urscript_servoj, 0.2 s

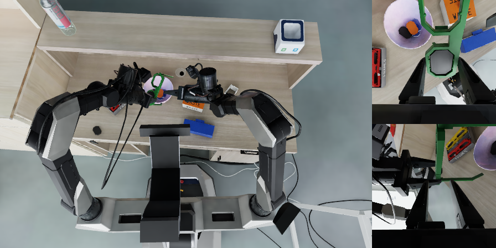R joints 33 113 -68 -28 33 38, 392 14 267, 28 90 -33, 32 -41 -85, 32. L joints -31 106 -81 20 -4 4, 390 96 234, 34 -42 -84, -58 -80 17, 46. Camera 30 -49 1002, 30 0 -95, -2 -100 -1
servoj([0.5844, 1.9795, -1.1791, -0.4967, 0.5798, 0.6558]) # right
rq_move(179) # right
servoj([-0.5444, 1.8508, -1.4056, 0.3571, -0.0643, 0.0625]) # left
rq_move(145) # left

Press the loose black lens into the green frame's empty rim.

servoj([0.6022, 2.0286, -1.2326, -0.5011, 0.5718, 0.6599]) # right
rq_move(255) # left
